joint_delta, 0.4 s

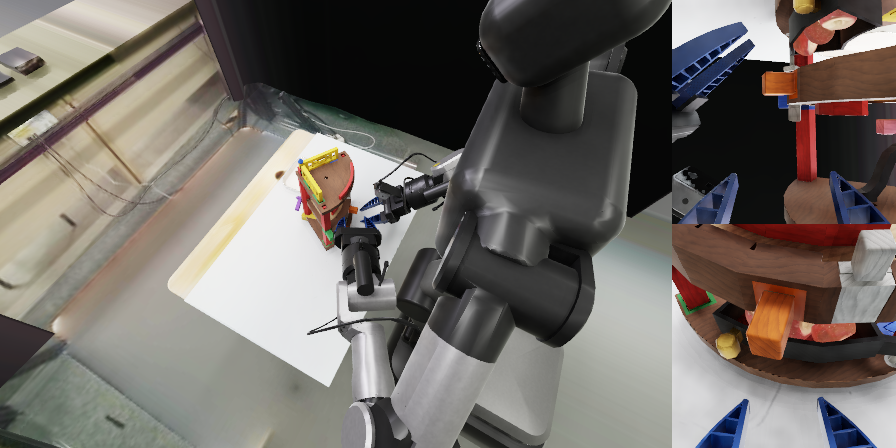R joints 9 -40 50 -115 32 30 -38, 279 -85 57, 70 39 -60, 48 -88 0, 40. L joints -5 56 -52 -123 31 7 -86, 275 9 171, 46 -80 -39, 87 50 1, 54. Camera 104 436 910, 24 -45 -86, -88 -47 0

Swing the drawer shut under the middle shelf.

done
